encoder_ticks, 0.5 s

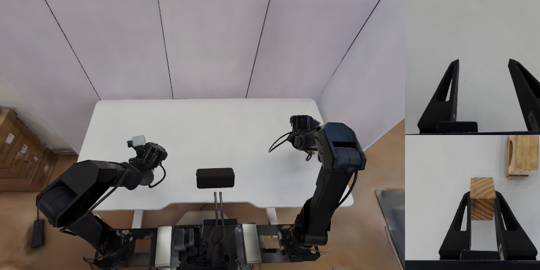R joints -5 114 -46 -11 -23 32, 379 -428 79, 46 -45 -77, -69 -72 1, 24. L joints -37 93 -31 -11 38 -38, 298 232 143, 74 19 -65, 24 -97 -1, 53. Camera -133 28 919, 56 -2 -83, -3 -100 0
1997,3349,1522,1922,1784,2412,24,1628,3106,1701,1924,2479,1612,53

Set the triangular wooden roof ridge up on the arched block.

1962,3354,1506,1918,1800,2395,0,1628,3106,1701,1924,2479,1612,53
